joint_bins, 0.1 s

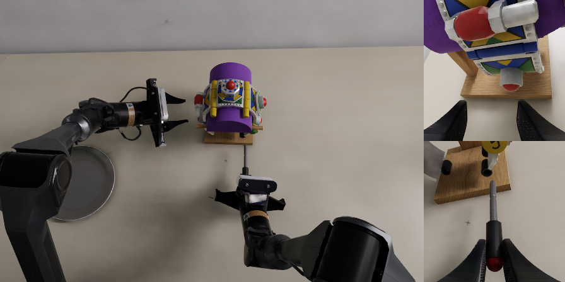R joints 58 116 -36 70 -50 -1, 291 -59 49, 84 8 -54, -6 -97 -25, 14. L joints -4 126 -74 95 -52 -27, 458 102 96, 34 -79 -50, -91 -14 -39, 45. Camera 10 -1 872, 43 3 -90, 1 -100 -3

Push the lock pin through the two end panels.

128 129 127 128 128 129 0 128 129 128 128 127 129 117
